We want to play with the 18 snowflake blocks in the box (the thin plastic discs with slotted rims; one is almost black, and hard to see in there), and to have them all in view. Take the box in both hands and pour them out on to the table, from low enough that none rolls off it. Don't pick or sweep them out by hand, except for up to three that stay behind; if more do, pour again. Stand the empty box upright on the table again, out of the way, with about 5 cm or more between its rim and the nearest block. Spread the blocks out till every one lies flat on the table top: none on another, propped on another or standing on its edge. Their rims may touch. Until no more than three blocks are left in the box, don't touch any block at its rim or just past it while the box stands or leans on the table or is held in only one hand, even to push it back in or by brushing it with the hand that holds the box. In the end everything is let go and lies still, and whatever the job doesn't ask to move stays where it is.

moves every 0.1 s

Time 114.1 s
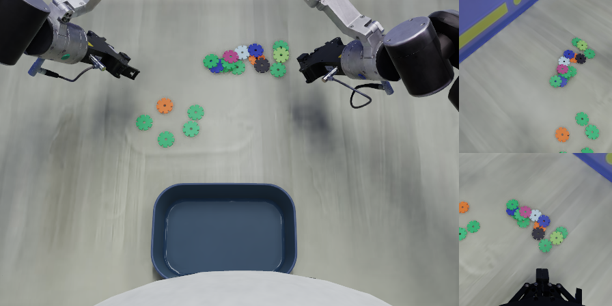C572 R529684351460580544573499568000e604605265 L453682349532589533571500430000e391596266

R475525510501504501500 L501519503503497498500
R479523508500504500500 L502521499501497498500
R480523507500504501500 L502526500503495497500
R479524509502505501500 L503532503505493496500
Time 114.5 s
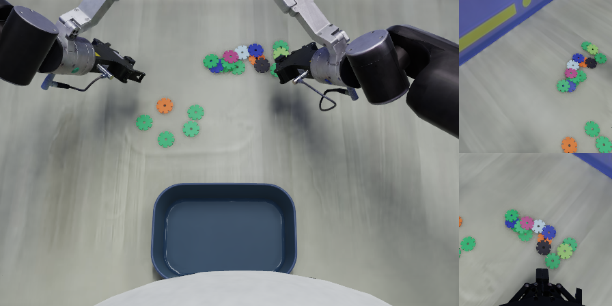C572 R520693355462578549578499563000e598611271 L454690351533585540576502434000e391601266

R480524507501505501500 L502535499503493497500
R480526506501506501500e483525509 L502533499504493496500
R482528508502507501500e482528507 L503534500505492495500
R482528503501506502500 L502532498504492496500e499528496
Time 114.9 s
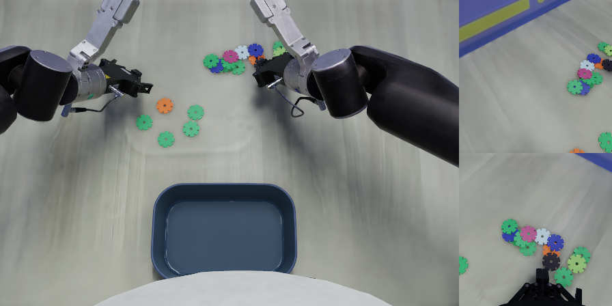C572 R513703358465576554583499555000e591620274 L455703352533580550582502443000e391610266

R488524502501506502500 L501527498504492496500e498527494
R493521502501507501500 L500522499504492496500
R496520501501506501500 L498519498504493497500
R495515500501504501500 L500514499503495497500
